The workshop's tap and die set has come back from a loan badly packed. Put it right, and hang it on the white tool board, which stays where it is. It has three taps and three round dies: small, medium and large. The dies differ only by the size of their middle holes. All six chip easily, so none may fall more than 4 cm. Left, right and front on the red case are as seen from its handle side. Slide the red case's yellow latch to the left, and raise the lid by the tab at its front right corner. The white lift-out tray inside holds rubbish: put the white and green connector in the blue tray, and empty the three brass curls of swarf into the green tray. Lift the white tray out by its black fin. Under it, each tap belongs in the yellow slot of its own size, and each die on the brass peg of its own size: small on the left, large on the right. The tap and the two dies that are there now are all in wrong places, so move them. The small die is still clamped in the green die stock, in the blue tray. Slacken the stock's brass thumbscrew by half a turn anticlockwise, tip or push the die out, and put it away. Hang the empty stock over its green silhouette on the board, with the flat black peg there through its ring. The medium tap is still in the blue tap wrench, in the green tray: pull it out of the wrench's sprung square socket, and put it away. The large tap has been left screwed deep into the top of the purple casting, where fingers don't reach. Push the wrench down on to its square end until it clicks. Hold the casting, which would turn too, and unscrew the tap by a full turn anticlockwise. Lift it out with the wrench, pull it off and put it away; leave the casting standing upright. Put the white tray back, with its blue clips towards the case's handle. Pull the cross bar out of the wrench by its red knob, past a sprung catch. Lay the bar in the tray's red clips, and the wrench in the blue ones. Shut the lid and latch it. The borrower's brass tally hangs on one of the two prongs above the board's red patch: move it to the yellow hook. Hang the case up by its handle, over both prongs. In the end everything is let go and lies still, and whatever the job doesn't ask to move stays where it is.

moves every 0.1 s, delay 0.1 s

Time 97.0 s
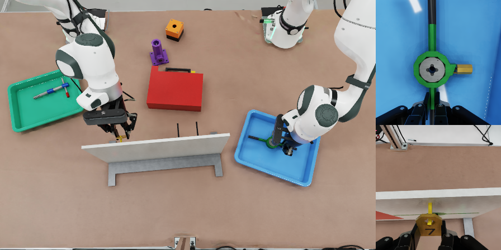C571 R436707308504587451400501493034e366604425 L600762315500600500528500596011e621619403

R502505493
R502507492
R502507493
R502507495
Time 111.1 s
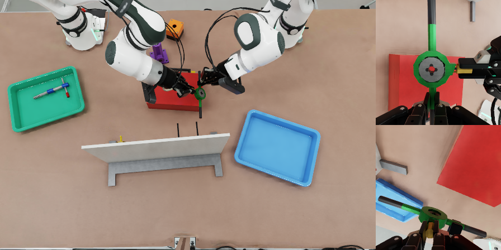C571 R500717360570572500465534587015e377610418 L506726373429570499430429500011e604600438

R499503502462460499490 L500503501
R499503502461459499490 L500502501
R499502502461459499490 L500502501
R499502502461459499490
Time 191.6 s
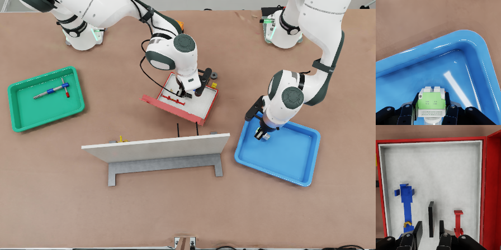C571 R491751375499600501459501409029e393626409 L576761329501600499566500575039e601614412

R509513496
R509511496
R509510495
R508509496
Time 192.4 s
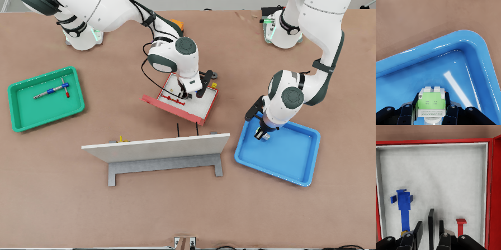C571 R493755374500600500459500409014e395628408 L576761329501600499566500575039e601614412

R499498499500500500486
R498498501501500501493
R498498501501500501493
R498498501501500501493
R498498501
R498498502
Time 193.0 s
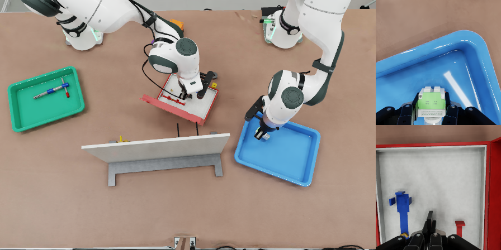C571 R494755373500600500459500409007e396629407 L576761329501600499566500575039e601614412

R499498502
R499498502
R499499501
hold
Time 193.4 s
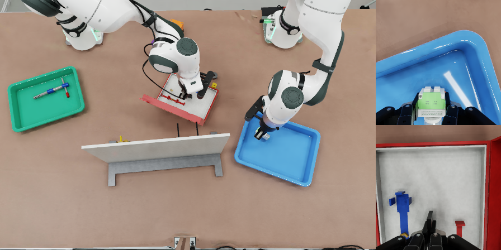C571 R493754374499600500459500409007e396629408 L576761329501600499566500575039e601614412

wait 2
R500495501
R499490501
R499486501
R499483501
R498477501
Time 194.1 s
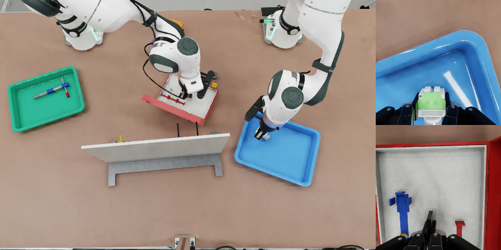C571 R494753374499600501458500409007e395629408 L576761329501600499566500575039e601614412

R497472501
R496460502499501499493
R494450503499502499493
R489439506498507499493
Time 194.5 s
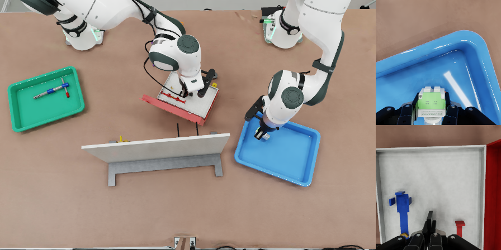C571 R495746374500600502457502410007e394626409 L576761329501600499566500575039e601614412

R483432508498511500493
R477429510498515500493
R471430512497518501493
R466433512497519501493
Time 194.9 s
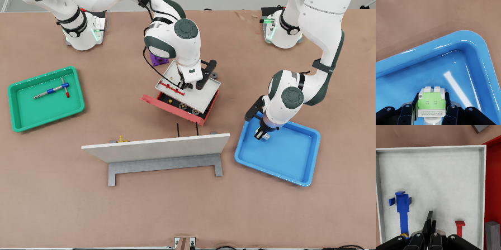C571 R493727375501600503446503416007e389617416 L576761329501600499566500575039e601614412

R463436512497519502493
R460438511497520501493
R458440509497520501493
R455442507496520501493
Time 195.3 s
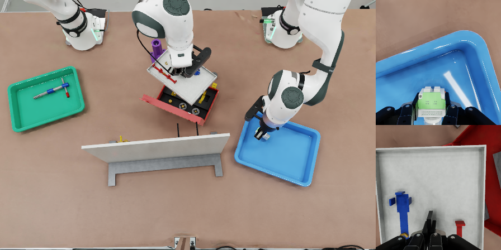C571 R485706379501600504430503428007e382606429 L576761329500600499566500575039e601614412

R451444506496520501493
R447448504496521501493
R444451503496521501493
R442459500496520501493
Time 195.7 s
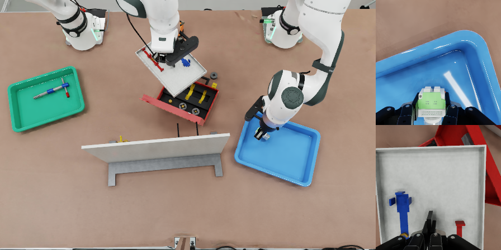C571 R475692380500600504420503440007e376600441 L576761329501600499566500575039e601614412

R442466498495519501493
R448474497495517501493
R447481496495517500493
R446486495496516500493
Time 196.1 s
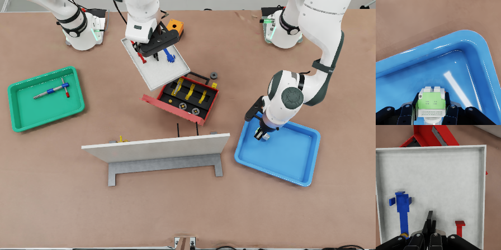C571 R462684380499600503412501452007e372597454 L576761329501600499566500575039e601614412

R448490494496515499493
R447496492496515499493
R446502492496514499493
R449504492496512499493
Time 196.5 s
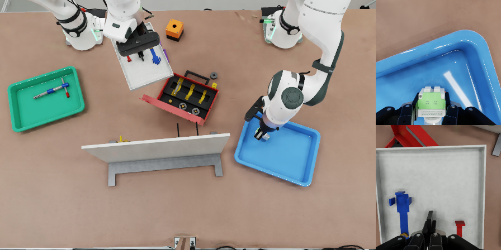C571 R449683378498600503407500464007e369596462 L576761329501600499566500575039e601614412

R451511491496511499493
R453516489496510498493
R457517489496509498493
R458521487495508497493
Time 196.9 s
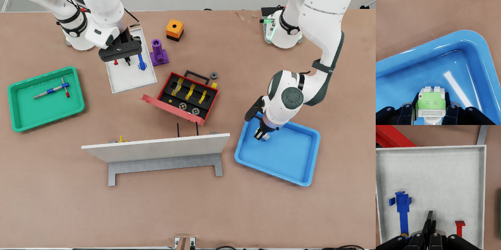C571 R437688376497600504404498473007e368596466 L576761329501600499566500575039e601614412

R459524487495507497493
R463523488495506497493
R464526488495505498493
R465528488495505498493
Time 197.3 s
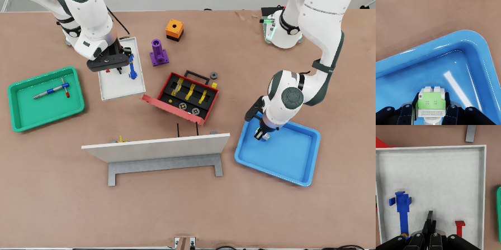C571 R428697373498600504402499479007e367596467 L576761329501600499566500575039e601614412

R468526488495505498493
R469529487496504498493
R470532486496504498493
R473531486496503498493
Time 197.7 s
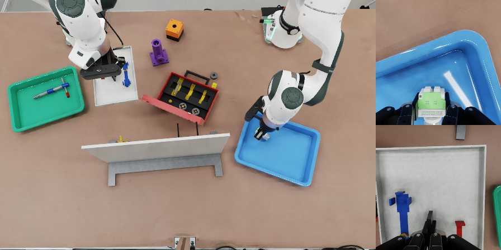C571 R419708371498600503401499484007e367596466 L576761329501600499566500575039e601614412

R475536485497503498493
R476539483497503498493
R478538483497502499493
R477540482497502499493
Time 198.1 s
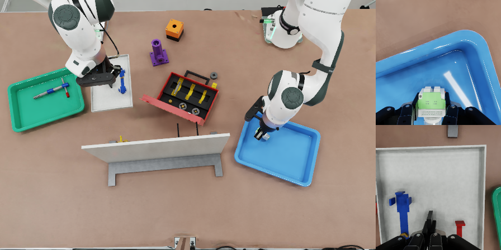C571 R415717369499600502401500487007e367596462 L576761329501600499566500575039e601614412

R477542481
R477539481
R477541482498500500493
R478543482498501501493
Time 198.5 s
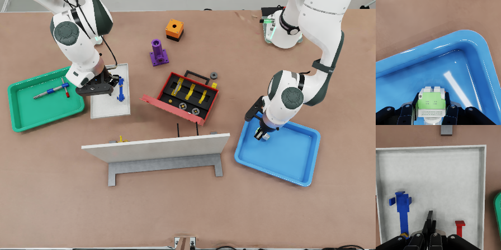C571 R410729366500600503401500488007e367596453 L576761329501600499566500575039e601614412

R480540482
R480543482497501500493
R481544483497502500493
R482540485497502500493
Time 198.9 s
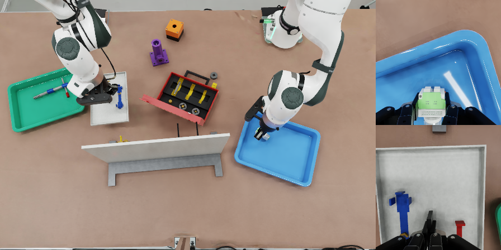C571 R406741362500600503401500488007e366598442 L576761329501600499566500575039e601614412

R483538487497503501493
R486532488497502501493
R489523490497502500493
R492518491497501500493
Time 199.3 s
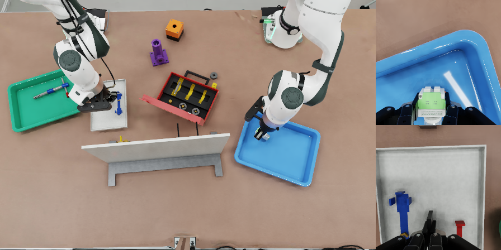C571 R403751361500600503401500489007e365601432 L576761329501600499566500575039e601614412

R494514490497501500493
R495509490497501501493
R496509491497501500493
R496509491496501500493
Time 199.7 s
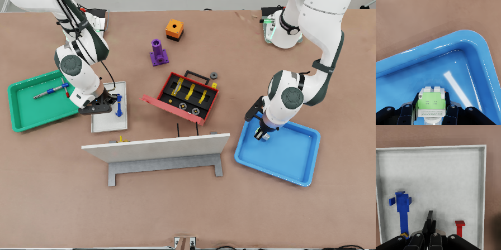C571 R402755360500600504401500489007e365603428 L576761329501600499566500575039e601614412

R496510492496501500493
R496511493497501500493
R497512494497501500493
R498512494497501501493
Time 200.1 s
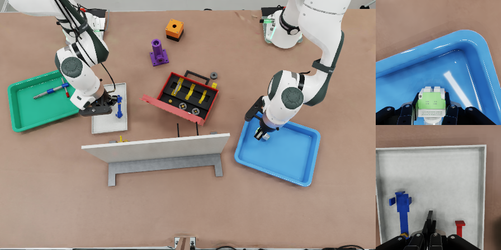C571 R401758360500600503401500490007e364604425 L576761329501600499566500575039e601614412

R498509493497501501493
R499506493497501500493
R499503493497501500493
R499502494497501500493
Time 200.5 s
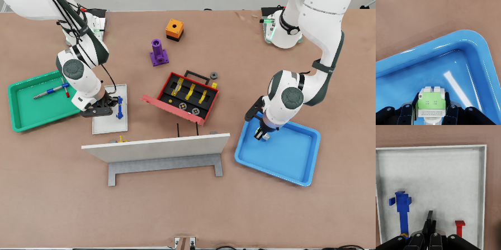C571 R402760360500600503401500490007e364605423 L576761329501600499566500575039e601614412

R498501494497501500493
R498501494497500500493
R498501496
R499501498
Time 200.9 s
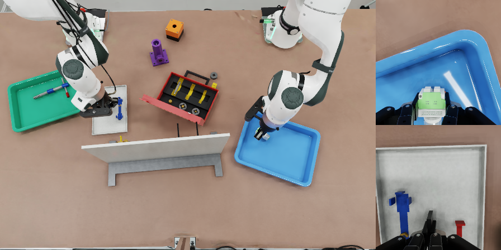C571 R401760358500600502400500490007e364605423 L576761329501600499566500575039e601614412

hold
hold
hold
hold
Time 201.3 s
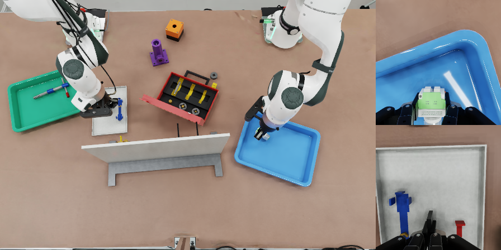C571 R401760358500600501400500490007e365605423 L576761329501600499566500575039e601614412

R499499501
R499499501
R498499501
R498499501
R499499501
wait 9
R500499500499500500520 L500500500500500501515
R500500500499500500520 L500500500500500501515
R500500501500500501520 L500500500500500500515
R500500501500501501510 L500500500500500500510
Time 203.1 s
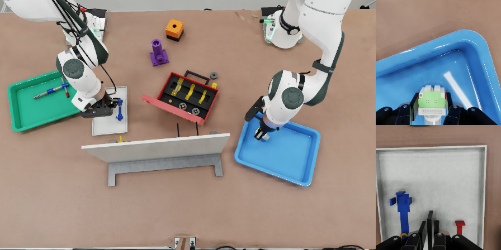C571 R402760358500600500401500490027e365605423 L576761329500600500566500575054e601614412

R499491501 L500491500
R500481501 L500482500
R500468502 L500470500
R500458504 L501460502
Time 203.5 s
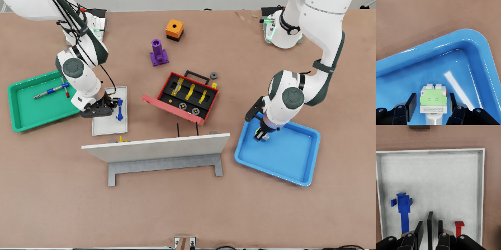C571 R401758357500600499400499490026e365604425 L576760328500600499566501575054e601613413

R511464511 L490458509501505500500
R520475517 L479461515501510500500
R522488519 L476470517501511500500
R524505521503500498500 L468479521501514499500
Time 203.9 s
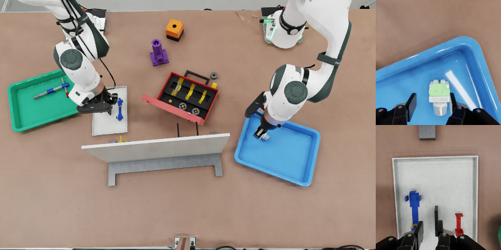C571 R405748358498600497401498489026e366601433 L571749329499600499570501571054e603610418

R524516519503501498500 L465486523501517499500
R523522516503502498500 L464489523501518499500
R520520511502501498500 L462489524501519499500
R515517506502501498500 L462486523501519499500
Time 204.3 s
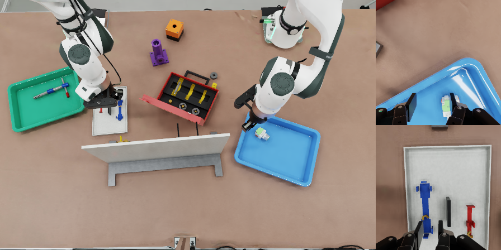C571 R410751364499600498401499490026e367601434 L558746335500600499582501557054e601608421

R510513502 L462485521501519499500
R507510499 L461483520501519499500
R506509499 L460484519501519499500
R506509499 L460485519500519499500
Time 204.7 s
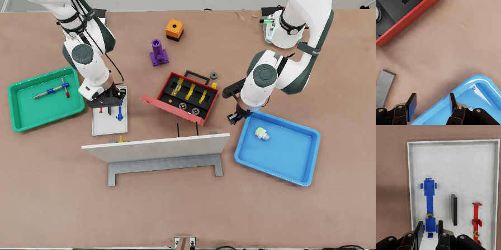C571 R411752364499600498400499490026e367601432 L546743340500600499590501544054e599607423

R506508499 L459486519500519499500
R505507498 L458488519501520499500
R504504497 L460489518501519499500
R503501496 L459492517501520499500
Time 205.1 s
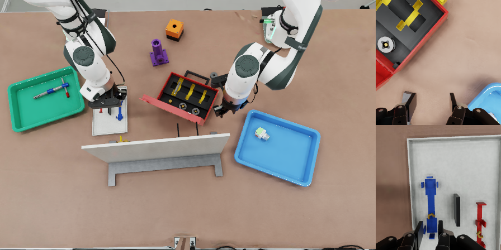C571 R412754364500600500400500491026e367602430 L533739346499600499596501527054e596607425

R501499497 L458495516501520499500
R500498499 L459499514501519499500
R499498501 L457504514501519499500
R499498502 L455509513501520499500
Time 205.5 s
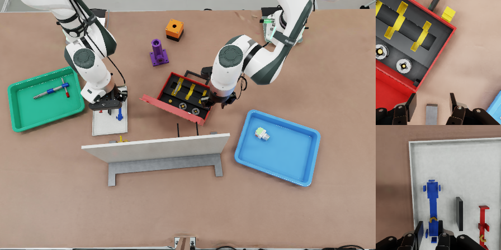C571 R413754363501600500400501491026e367603429 L521736351499600498600501509054e593608426

R498498502 L456512512501519498500
R498498501 L455517511502520498500
R497498501 L454519511502520498500
R498498501 L457520510502519499500
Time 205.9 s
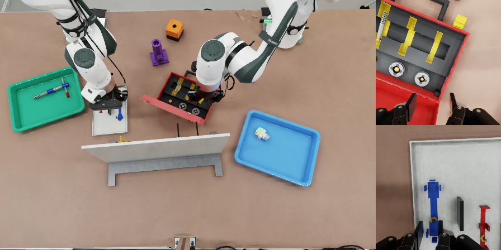C571 R413754363501600500400501491026e367603429 L509738356499600499600501491054e589611424

R498498501 L459524509501518499500
R498498502 L463525509501517499500
R498498501 L467524507501516499500
R499498501 L470522506501514499500
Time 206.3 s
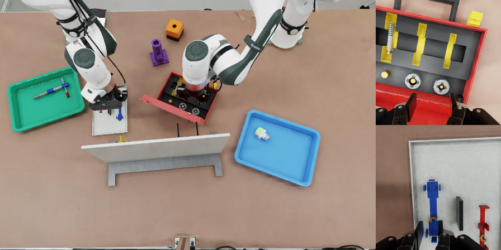C571 R413754364501600500400501491026e367603429 L498744360499600499596500473054e583616420

R499498501 L478517503501510499500
R499498501 L481515502501509499500
R499498501 L484514501501508499500
R499498501 L486513502501507499500
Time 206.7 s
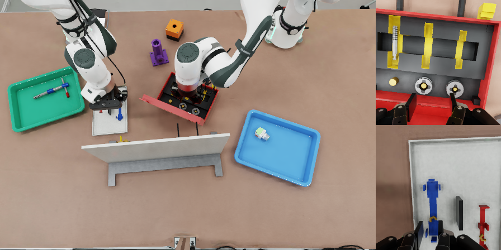C571 R413754364501600500400501491026e367603429 L493746361499600499594501467054e580619419

R499498501 L487513503501507499500
R499498501 L487513503501507499500
L487512503501507499500
L487512503501506499500
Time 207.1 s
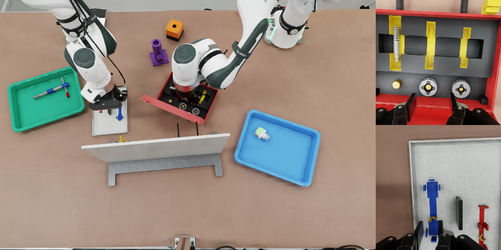C571 R413754363500600500400500491026e367602429 L491748361499600499593501463054e579621418

L489511502501505499500
L491510502501504499500
L493509501501504499500
L494507501500503499500
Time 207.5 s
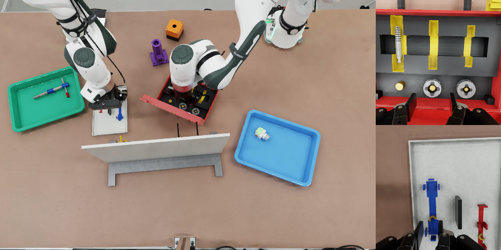C571 R412754364500600500400500490026e367602430 L489749362499600500592501461054e578622417

L495507501500503499500
L495506501500503499500
L495506501
L496506500
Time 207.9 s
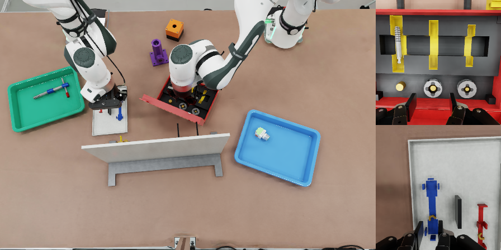C571 R412754364500600500400500491026e367602430 L489750362499600499592501460054e577623417

L497505499
L499503498
L501501498
L502499499
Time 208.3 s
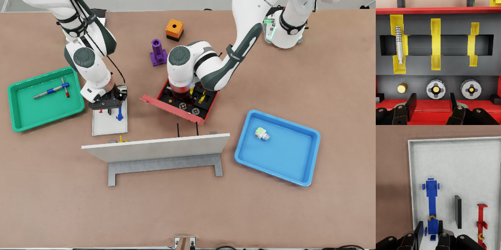C571 R412754364500600500400500491026e367602430 L488752362499600500591500458054e576624417

L502498500
L502498501
L501498501
L502498501
L502498501
L502498501
L502498501
L502498501
L502498501
L502498501
L502498501
L502498501
L502498501
L502499501
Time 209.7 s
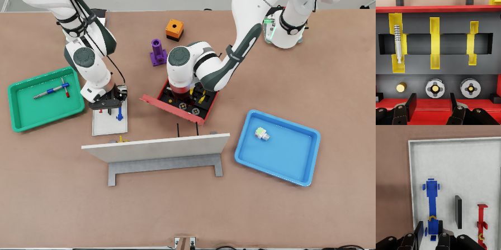C571 R412754364500600500400500491026e367602430 L488751362500600500591500458054e576624417

L502499501
hold
L501501502
L501501501
hold
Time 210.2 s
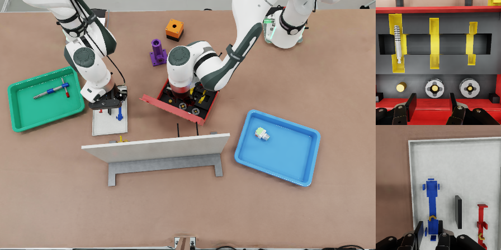C571 R412754364500600500400500491026e367602430 L488751362500600500591500458054e576624417

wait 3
R500505500 L499506500
R500510500 L499513500
R500514499 L498519499
R500516499 L497522498
R501517498 L494521497
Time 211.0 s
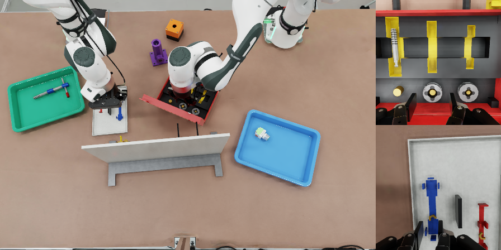C571 R412754364500600499400500491026e368602429 L490753363501600500591499458054e576624417

R501519497 L491522496
R501519496 L490522496
R501520496 L489521495
R501519496 L489520495
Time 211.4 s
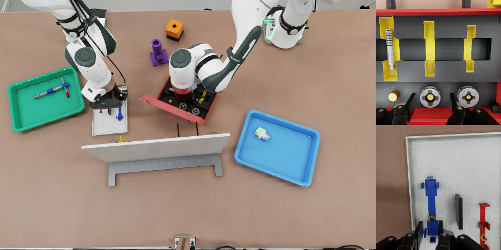C571 R412757365500600499400500491026e368603428 L490756363501600500591499458054e576625416

R502518496 L489519495
R502518495 L489518495
R502517495 L489517495
R502515495 L489515494
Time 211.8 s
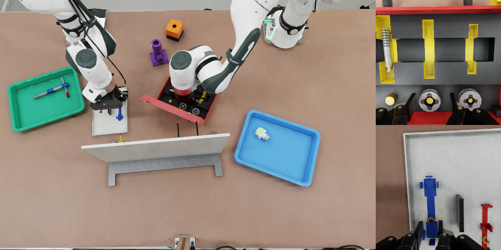C571 R412759365500600499400500491026e368604426 L491758363501600500591499458054e575626415

R502514494 L489514494
R502512494 L489512494
R502511494 L489511494
R502511494 L489511494
